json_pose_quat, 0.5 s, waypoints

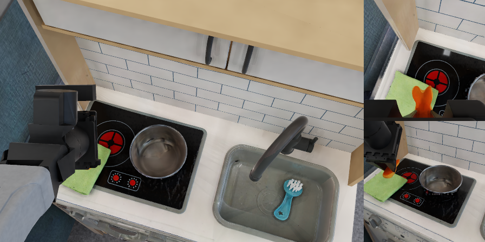R 339 88 135, 52 17 -84, 31 -95 0, 19. Camera 159 -163 823, 40 12 -91, 29 -96 0
{"arm": {"position": [0.339, 0.088, 0.135], "rotation": [0.045, -0.947, -0.149, -0.281], "gripper": 0.019}}

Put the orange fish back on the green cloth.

{"arm": {"position": [0.325, 0.111, 0.104], "rotation": [0.037, -0.959, -0.139, -0.243], "gripper": 0.013}}
